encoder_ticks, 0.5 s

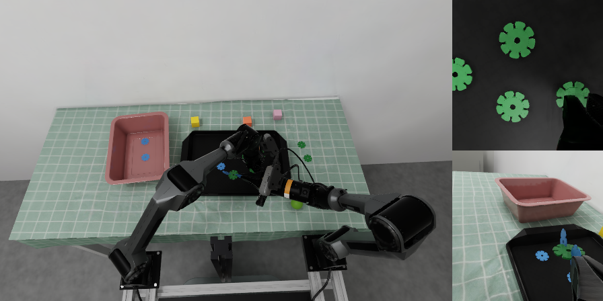R joints 23 80 -14 -48 -51 12, 217 -59 171, 45 84 -30, 89 -43 14, 1. L joints -49 138 -119 -3 63 29, 323 -110 40, 5 -17 -98, -98 -21 -1, 13. Camera -111 20 932, 49 -3 -87, -8 -100 -1
2309,2959,1894,1500,1464,2188,1,1489,3621,695,2009,2770,2379,13

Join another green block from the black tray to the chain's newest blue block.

2309,2959,1894,1501,1464,2188,0,1492,3677,647,1990,2769,2393,0
